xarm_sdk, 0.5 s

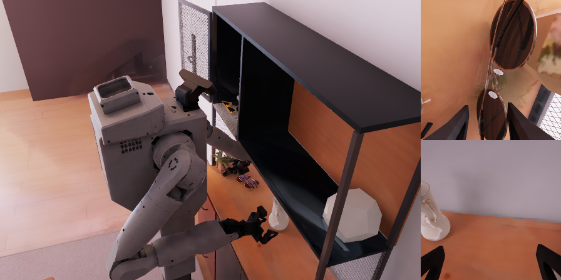R 366 -238 303, 93 2 -36, 2 -100 0, 89. L 581 455 29, -7 55 -84, -14 82 55, 39. Base. Head 17 57. Camera -327 -1143 1521, 34 75 -56, 91 -41 0
right.set_servo_cartesian([365.6, -237.7, 303.0, -179.8, -68.7, 0.8])
right.set_gripper_position(842)
left.set_servo_cartesian([581.1, 455.1, 29.5, 146.7, 1.3, -171.2])
left.set_gripper_position(364)
base.move(0.0, 0.0, 0.0)
head.move(17.4, 57.5)

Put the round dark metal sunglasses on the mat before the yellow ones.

right.set_gripper_position(841)
left.set_servo_cartesian([586.0, 443.8, 26.8, 146.9, 1.6, -171.3])
left.set_gripper_position(189)
